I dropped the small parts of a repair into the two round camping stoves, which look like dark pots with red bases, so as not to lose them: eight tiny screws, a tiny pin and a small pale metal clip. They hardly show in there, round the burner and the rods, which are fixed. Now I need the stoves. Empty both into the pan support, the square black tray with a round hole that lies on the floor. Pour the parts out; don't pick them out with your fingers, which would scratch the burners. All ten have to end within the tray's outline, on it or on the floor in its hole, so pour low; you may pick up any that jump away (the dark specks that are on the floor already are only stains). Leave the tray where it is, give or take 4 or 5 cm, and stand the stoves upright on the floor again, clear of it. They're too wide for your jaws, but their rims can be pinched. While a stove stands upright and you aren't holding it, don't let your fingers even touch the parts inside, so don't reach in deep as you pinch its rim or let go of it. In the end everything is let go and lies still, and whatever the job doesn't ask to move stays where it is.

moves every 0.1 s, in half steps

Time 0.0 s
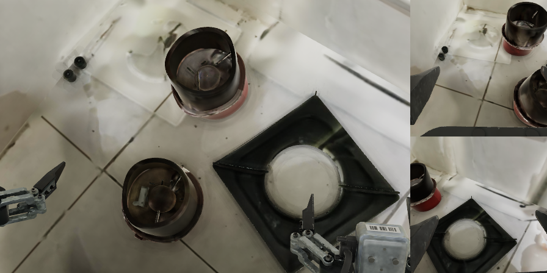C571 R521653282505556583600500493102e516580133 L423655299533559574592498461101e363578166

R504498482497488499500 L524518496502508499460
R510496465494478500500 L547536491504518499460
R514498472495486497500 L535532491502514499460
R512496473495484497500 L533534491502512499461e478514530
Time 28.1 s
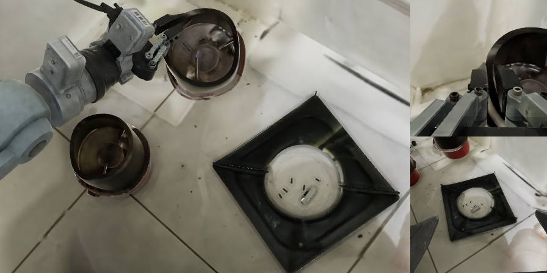C571 R526651263475565572594500533102e541559129 L470670350562545565564520426009e368608234

L534478480532522513491
L538482475532522515491
L541488470530520515491
L546490466530518513491
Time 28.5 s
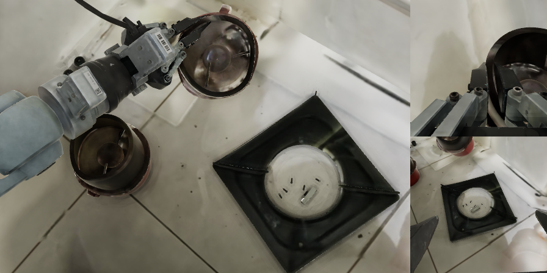C571 R526651263475565572594500533102e541559129 L477665345567536564549543424009e366607236

L547492463530518515491
L550498460530518515491
L552498460532518515491
L553502457532518515491
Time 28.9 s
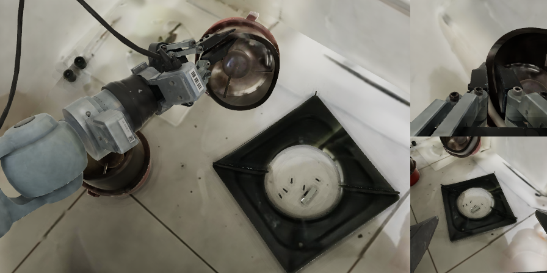C571 R526651263475565572594500533102e541559129 L489663337573528563531568433009e367608238

L555506456532516515491
L555508456532516515491
L553512455530516515491
L549516456532514515491
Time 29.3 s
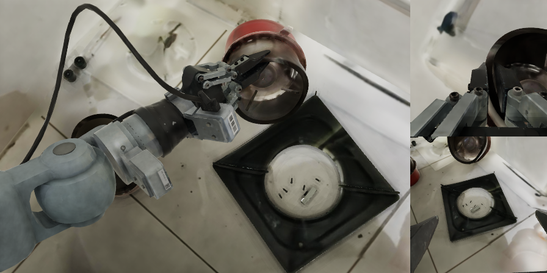C571 R526651263475565572594500533102e541559129 L500664328577521560516584449009e371609240

L549518456532514515491
L546524453533514517491
L540526455535512516491
L536526455533512517491
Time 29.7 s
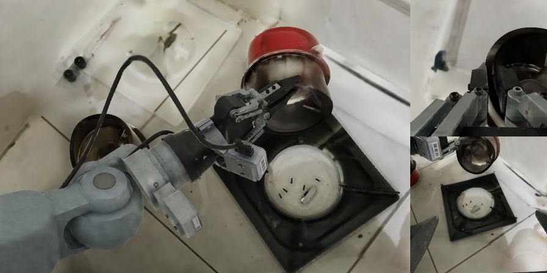C571 R526651263475565572594500533102e541559129 L508667321581516557504595468009e376611241

L533528453533512517491
L525526456535512516491
L520530458535512516491
L513534462535512516491
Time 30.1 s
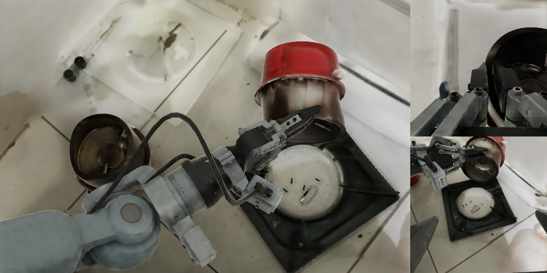C571 R526651263475565572594500533102e541559129 L514673311584511553489599495009e381612243

L510534465535510516491
L506530466535510516491
L505524465535510516491
L502518468535510516491
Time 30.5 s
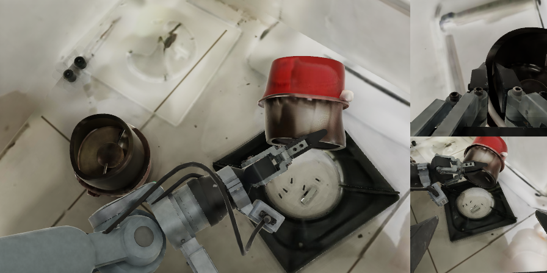C571 R526651263475565572594500533102e541559129 L515678306586509550480596518009e385612245

L503512470532510515491
L503510472532510513491
L503508472529508511491
L499510473527508510491
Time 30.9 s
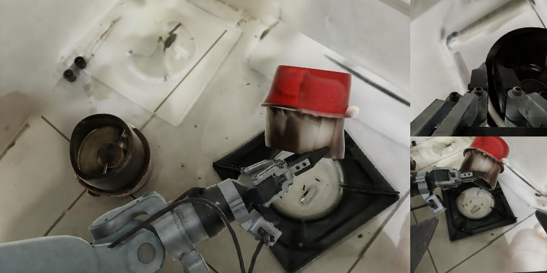C571 R526651263475565572594500533102e541559129 L516680300589507545472586542009e386612246

L500512475527508510491
L499512479527506510491
L499510479525506511491
L497512478524508509491e504504486
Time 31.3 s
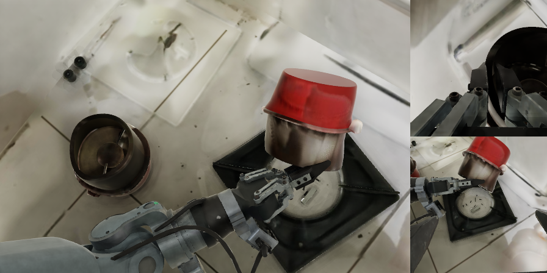C571 R526651263475565572594500533102e541559129 L516682297590506543468577556009e387612247

L496512480524508509491e504506482
L489516487522504510491
L492510488522504510491
L496506489515504506491
